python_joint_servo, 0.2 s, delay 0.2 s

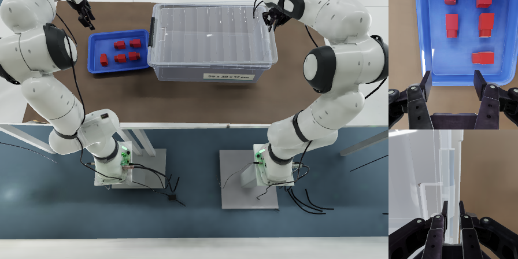R joints 2 -1 1 -115 -2 114 5, 552 -372 200, -1 -2 -100, 0 -100 2, 17. L joints 23 6 -17 -108 -7 114 95, 580 502 187, 1 -13 -99, -99 -14 1, 60. Camera -306 4 1070, 36 -1 -93, 1 -100 1
right.servo_j([0.039, -0.015, 0.024, -1.999, -0.027, 1.992, 0.089])
right.gripper.move(0.017)
left.servo_j([0.402, 0.102, -0.291, -1.886, -0.127, 1.993, 1.664])
left.gripper.move(0.060)

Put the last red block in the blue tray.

right.servo_j([0.039, -0.010, 0.022, -2.011, -0.032, 2.010, 0.091])
right.gripper.move(0.005)
left.servo_j([0.401, 0.100, -0.291, -1.892, -0.124, 1.999, 1.659])
left.gripper.move(0.059)
